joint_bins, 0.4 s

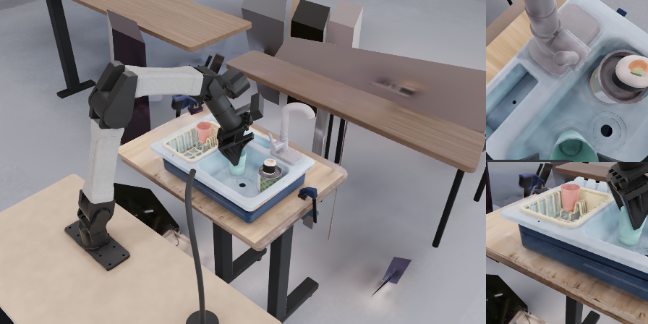R joints -9 108 91 -50 19 36, 406 -98 83, 32 -38 -87, -76 -65 1, 65. Camera -373 -860 881, 58 55 -60, 69 -73 0

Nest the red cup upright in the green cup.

129 129 156 100 128 129 222
